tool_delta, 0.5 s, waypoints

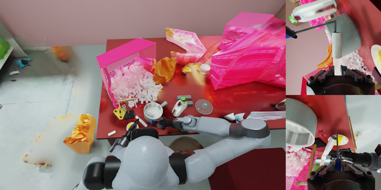R 67 1086 476, -81 55 21, -21 6 -98, 15. L -32 1148 546, 47 0 88, -35 92 19, 16. Camera 1256, 0 83 56, 100 0 0

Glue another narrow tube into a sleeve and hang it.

R494490494501505500485 L449474483497497478484
